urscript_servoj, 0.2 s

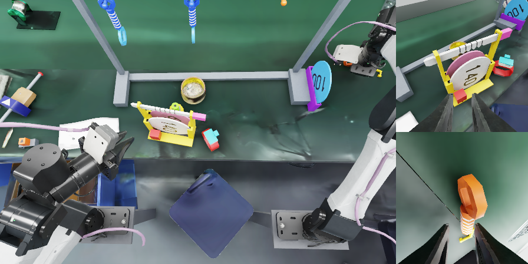R joints -20 141 115 -41 17 -88, 516 -544 31, 26 -39 -88, 86 -33 40, 27. L joints -18 22 21 -26 19 10, 202 191 188, 71 -56 -43, -62 -78 -1, 20. Camera 55 3 715, 30 2 -95, 2 -100 -2
servoj([-0.3430, 2.4683, 2.0150, -0.7164, 0.2882, -1.5438]) # right
rq_move(178) # right
servoj([-0.3060, 0.3873, 0.3729, -0.4580, 0.3277, 0.1685]) # left
rq_move(199) # left

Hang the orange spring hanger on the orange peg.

servoj([-0.3544, 2.4836, 2.0309, -0.6859, 0.2839, -1.5445]) # right
rq_move(179) # right
